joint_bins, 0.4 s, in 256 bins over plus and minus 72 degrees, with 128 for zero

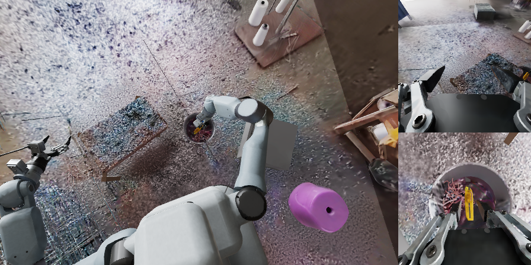R joints -164 -58 73 63 34 14 -39, 445 -196 112, -13 33 -93, 92 39 0, 39. L joints 105 -12 -76 -97 -67 35 27, 541 463 534, 76 -30 -57, -36 -93 1, 101. Camera 158 -92 1418, 19 -7 -98, -35 -94 0

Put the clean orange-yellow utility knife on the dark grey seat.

122 121 123 117 132 133 131 97 128 128 128 128 128 128 128 255
